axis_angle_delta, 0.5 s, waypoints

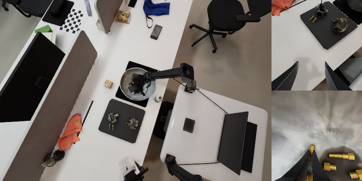R 435 -109 21, 20 50 -84, 78 -60 -17, 9. L 286 377 168, 54 -39 -74, -58 -81 0, 59. Camera 378 61 967, 6 -19 -98, -94 -34 1

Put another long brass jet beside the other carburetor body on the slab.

right position: -1.2 2.3 8.9; rotation: 0.18 -0.24 -0.95 6.1; gripper: 0.3
left position: 0.0 0.0 0.0; rotation: -0.02 1.00 0.01 0.1; gripper: 6.0
